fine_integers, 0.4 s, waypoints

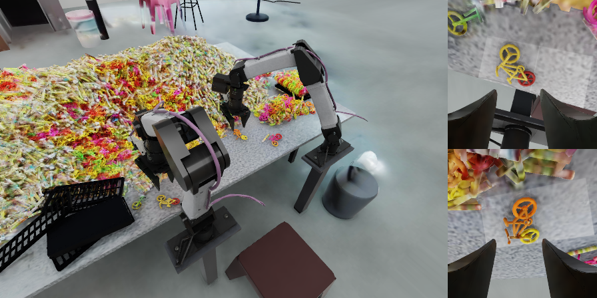R 318 -67 54, 8 -1 -100, -13 -99 0, 54. L 200 340 82, 10 18 -98, 22 -96 -15, 51. Camera -263 416 686, 57 -40 -72, -57 -82 0
31823,-6654,5368,31283,-1974,1274,5397,19978,33967,8231,-29511,-3229,-1743,5085

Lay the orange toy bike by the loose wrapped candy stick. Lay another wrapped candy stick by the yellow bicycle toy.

31756,-6701,5303,31267,-1972,1240,5476,19676,21292,9304,-30732,2760,-1879,3834
